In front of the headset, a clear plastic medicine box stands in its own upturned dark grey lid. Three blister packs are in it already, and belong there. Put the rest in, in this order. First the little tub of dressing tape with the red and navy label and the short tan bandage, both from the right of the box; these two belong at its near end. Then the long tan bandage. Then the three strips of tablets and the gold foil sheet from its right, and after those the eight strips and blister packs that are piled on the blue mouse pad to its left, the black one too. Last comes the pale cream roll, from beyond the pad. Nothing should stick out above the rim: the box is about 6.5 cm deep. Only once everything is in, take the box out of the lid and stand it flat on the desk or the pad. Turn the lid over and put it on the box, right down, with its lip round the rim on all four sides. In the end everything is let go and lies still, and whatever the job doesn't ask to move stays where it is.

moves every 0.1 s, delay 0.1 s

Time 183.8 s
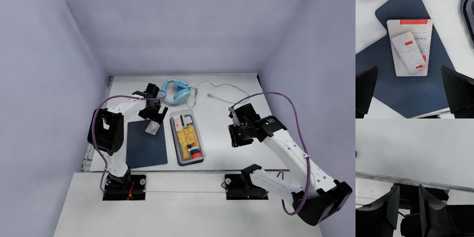C560 R569682320494596529597499525029 L462704365511596524593498464096

hold
L501509500496500502500
L501520501491499503500
L502526501491499503500
L502525503494499502500
L502514503
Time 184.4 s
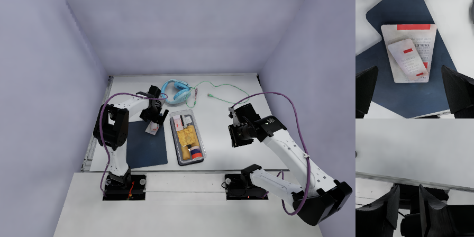C560 R569682320494596529597499525029 L462712364508599515593498464096

L503508506
L504506506503499499500
L503508503
L502506501501499500492
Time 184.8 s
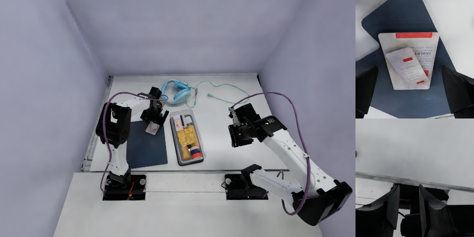C560 R569682320494596529597499525029 L462715365508599515593498464096

L501506501501499500492
L501505501501499500484
L501505500500499500489
L501504500500499500486
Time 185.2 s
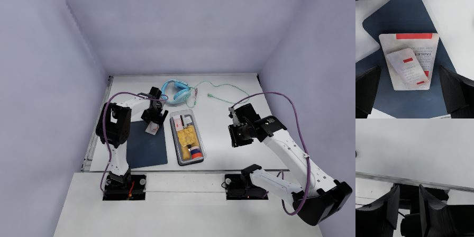C560 R569682320494596529597499525029 L462715365508598516593498464084

L501503499500499501492
L501503498500499501488
L500503499500499501492
L499503499500499501488
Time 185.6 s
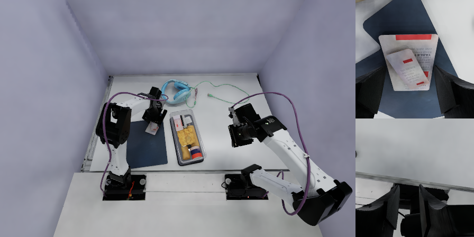C560 R569682320494596529597499525029 L462715366508598516593498464070

L499503499500499501492
L500503499500499501488
L499503499500499501488
L499491499500499500488
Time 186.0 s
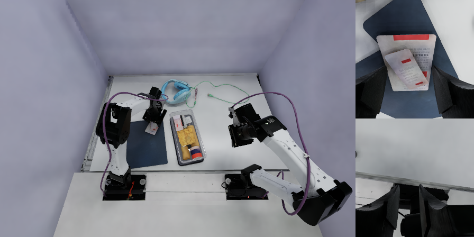C560 R569682320494596529597499525029 L462715366508598516593498464067

L500479499
L500463499
L500447499
L500432502
L501424504503499499490
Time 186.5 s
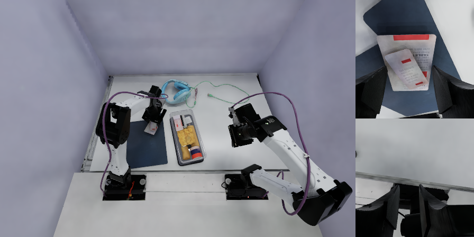C560 R569682320494596529597499525029 L462710365507599513593498464067

L506426497502497499490
L510432489501496499490
L521453478499491499490
L531468471499488499490
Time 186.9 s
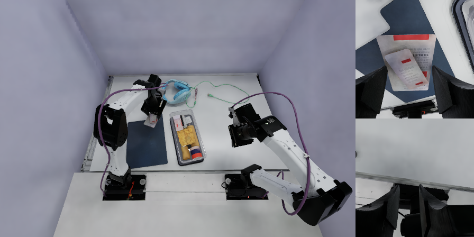C560 R569682320494596529597499525029 L465694367508598516594498467067

L537479470500485498490
L539483473501482497490
L538485475502480497490
L536486475502479497490
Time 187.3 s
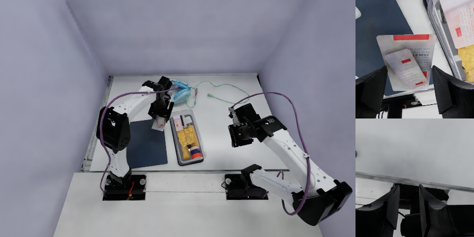C560 R569682320494596529597499525029 L477691359507599514597496476067

L537488474502479497490
L537488474502478497490
L537489476503478497490
L537490477503478497490
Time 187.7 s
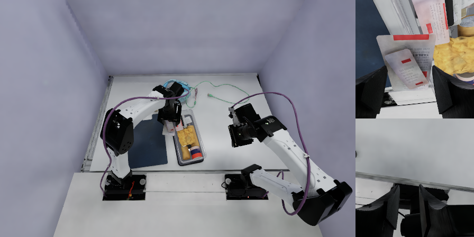C560 R569682320494596529597499525029 L490692352507599515600495492067

L537491478502478497490
L537492479502478497490
L533498483502480498490
L529502486502482498490
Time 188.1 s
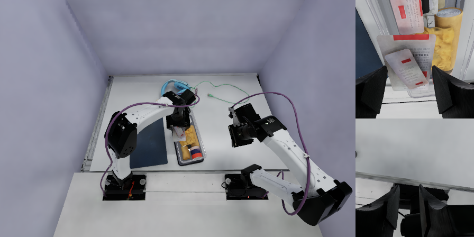C560 R569682320494596529597499525029 L501692344506598517599492509067

L519500493502486499490
L510504499503490499490
L504507503504494499490
L501511503504496499490
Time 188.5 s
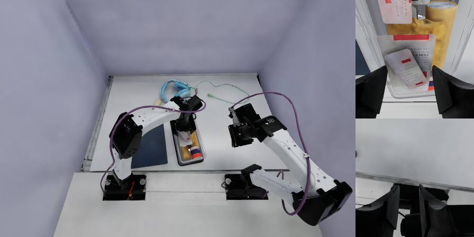C560 R569682320494596529597499525029 L507695340504598517598492520067

L499510501503498500490
L501507502503499499490
L502503503503499499490
L502503502503499499490
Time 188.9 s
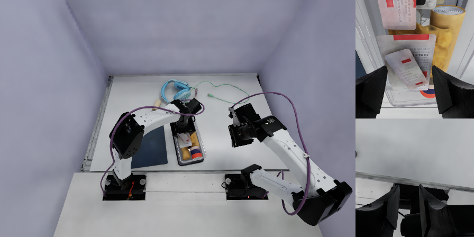C560 R569682320494596529597499525029 L506700339504598517597492522067

L501504501
L500505500
L500505500
hold
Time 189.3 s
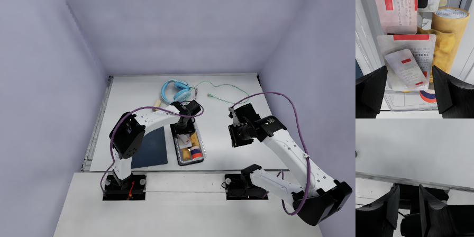C560 R569682320494596529597499525029 L506703339504598518597492523067

L501498501
L500496500
L500496500
L500496500
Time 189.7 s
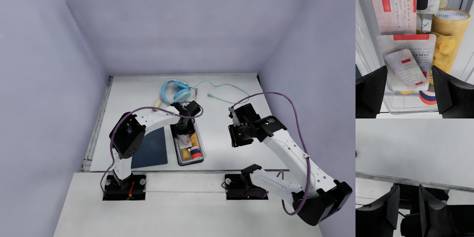C560 R569682320494596529597499525029 L506704339505598518597491523067

L500496500
L500496500
L500496500
L500496500
L500497501
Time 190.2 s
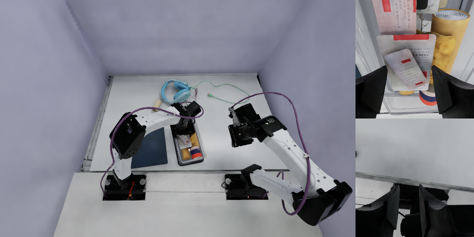C560 R569682320494596529597499525029 L507704339504598519597492523067

L500496501
L500497501
L500497500
L500497501
L500497500
L500497500
L500498500
hold
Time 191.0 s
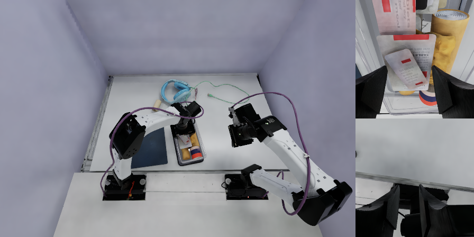C560 R569682320494596529597499525029 L507703339504598520597492523067

hold
hold
hold
L501499500500500500514
L502499500500500500508
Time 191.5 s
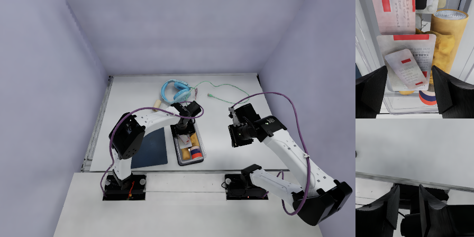C560 R569682320494596529597499525029 L507703339504598520597491523067

L502497500500500500507
L501494500
L501482501
L502469501
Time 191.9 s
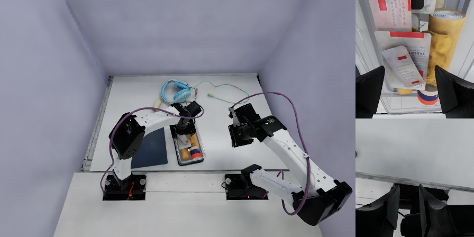C560 R569682320494596529597499525029 L507703339504598520597491523075

L502455504
L501448506
L489462516501504501500
L476480525501507503500
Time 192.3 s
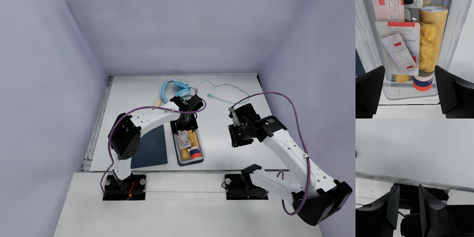C560 R569682320494596529597499525029 L509691341506597522597489523075

L467496529501510505500
L464502536501511505485
L468503537502513503485
L471504538503515503489
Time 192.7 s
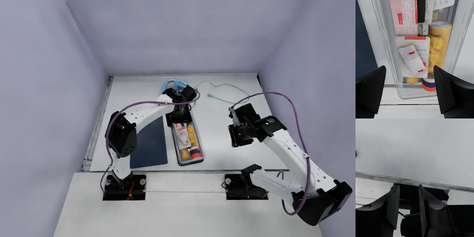C560 R569682320494596529597499525029 L500688349504597522598492518066

L483504529503512501500
L485505531503513500500
L484507534503513500500
L480508540503514500500
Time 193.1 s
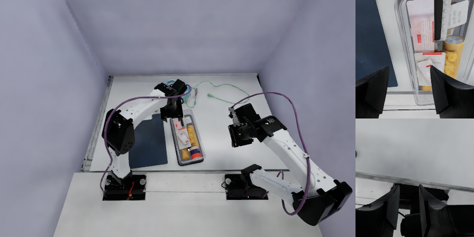C560 R569682320494596529597499525029 L491688357503597524599494510061

L485508534503511500500
L485509537503511500500
L486509538503513500500
L483509544504514499500
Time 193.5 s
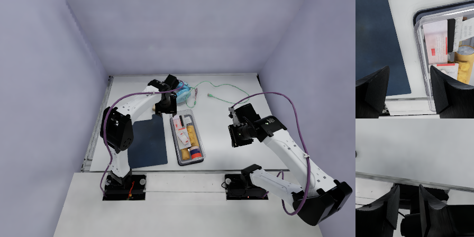C560 R569682320494596529597499525029 L483688365503596526600496503061

L488509537503511499500
L484511538503511499500
L485511539503513499500
L482512545504514499500
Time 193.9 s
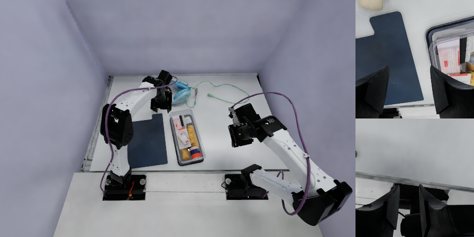C560 R569682320494596529597499525029 L476690374504596528600497495061

L487511538504512499500
L485515537504511499500
L488516534504511499500
L490517535504511499500
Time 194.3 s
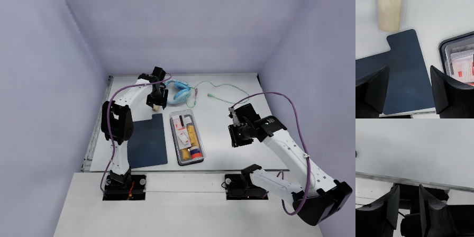C560 R569682320494596529597499525029 L469692382505596529599498488061

L492517534504510499500
L492514530503508498500
L494512527503508498500
L497511525503507498500
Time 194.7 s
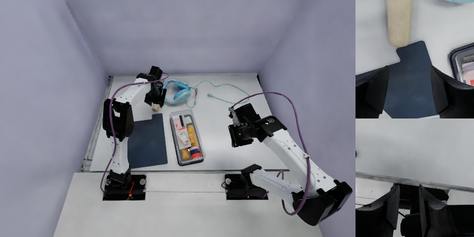C560 R569682320494596529597499525029 L465695388506595530598500482061

L498511523503507498500
L498512521503506498500
L498512520503505497500
L498511521503505497500
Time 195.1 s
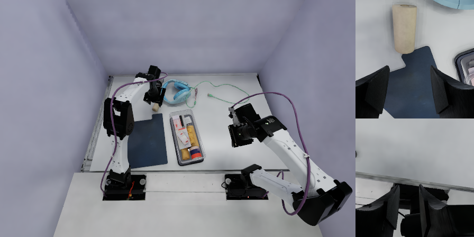C560 R569682320494596529597499525029 L464697391507595531598500478061

L498512520502504497500
L499512518502504498500
L501510516502504498500
L502508514502503498500
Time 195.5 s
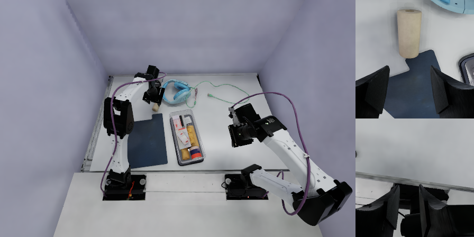C560 R569682320494596529597499525029 L462698392507595531597500477061

L503507514502503497500
L503507514502502497500
L503507514502502497500
L502507512502502498500
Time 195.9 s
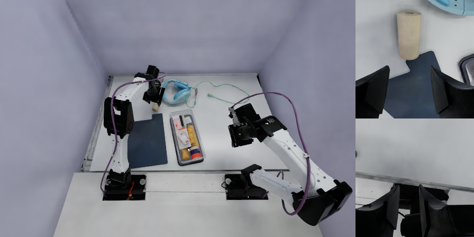C560 R569682320494596529597499525029 L462698394508595532597500475061

L501504507
L501501503
L501498502
hold
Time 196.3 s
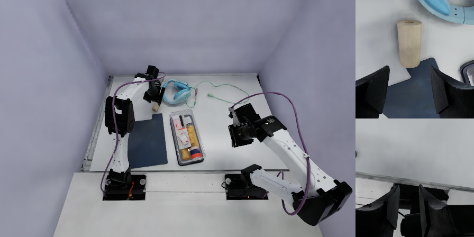C560 R569682320494596529597499525029 L463700396510594533597499474061

hold
hold
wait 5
L500508500492500502500
L500516501485501504500
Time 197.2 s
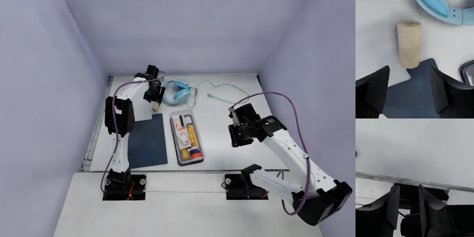C560 R569682320494596529597499525029 L463700396511594533596498474061

L500525501481502506500
L497535491477502507500
L495538481480502506500
L495533481485501504500
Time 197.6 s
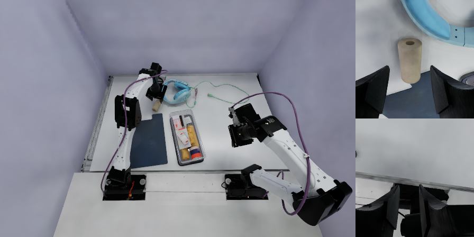C560 R569682320494596529597499525029 L464706403508597523596499473061

L496526483490501503500
L498523489494501502500
L498522490494501502500
L498521490495500502500
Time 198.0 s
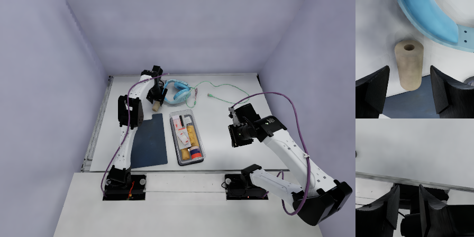C560 R569682320494596529597499525029 L464711401506598517596498473061

L498517491495500501495
L498513491496500501495
L498509492497500501490
L498509492497500501493
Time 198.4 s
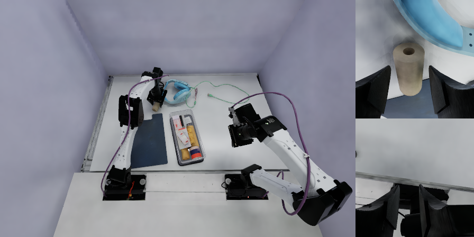C560 R569682320494596529597499525029 L464713400506599516596498473056

L498506492497500501484
L499500496498500501488
L500497498499500501480
L499496498500500501488
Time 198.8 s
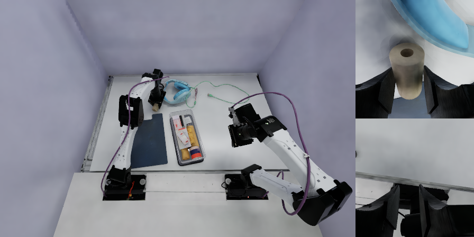C560 R569682320494596529597499525029 L463715399506599513596498473039

L499496498500500501489
L499496498500500501489
L499483498501500500489
L500470498503500500490
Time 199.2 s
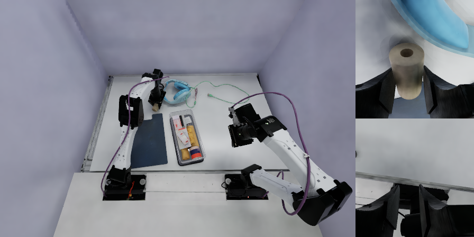C560 R569682320494596529597499525029 L463715399506599513596498473038

L499449499506500499490
L500428500509500498490
L506410499513499497490
L506420501513499497490
L510421495512498497490
